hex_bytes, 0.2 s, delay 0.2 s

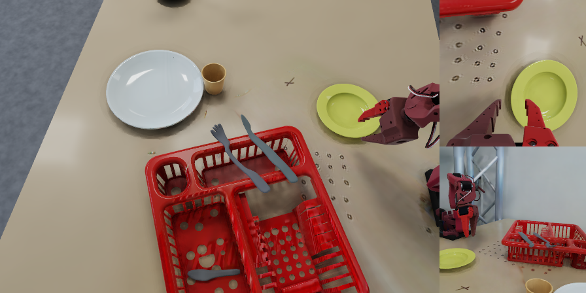R 251 501 290, -29 93 22, -6 -25 97, 27. Camera 568, 0 89 45, 100 0 0

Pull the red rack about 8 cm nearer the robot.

8907D27FB84C7D09BEB98
